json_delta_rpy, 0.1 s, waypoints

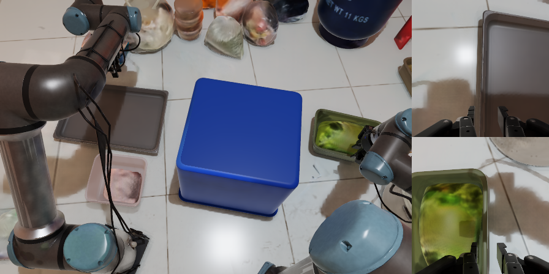R 559 -345 121, 20 2 -98, -98 -7 -20, 30. L 607 577 100, -23 -19 -95, -93 -24 28, 34. Camera 7 9 1016, 43 14 -89, 33 -94 1

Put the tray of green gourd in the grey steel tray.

{"right": {"position": {"x": 0.3, "y": 0.4, "z": 0.7}, "rotation": {"roll": 0.2, "pitch": 0.3, "yaw": -0.4}}, "left": {"position": {"x": 2.8, "y": 2.9, "z": -4.2}, "rotation": {"roll": 0.7, "pitch": 0.4, "yaw": -1.4}}}
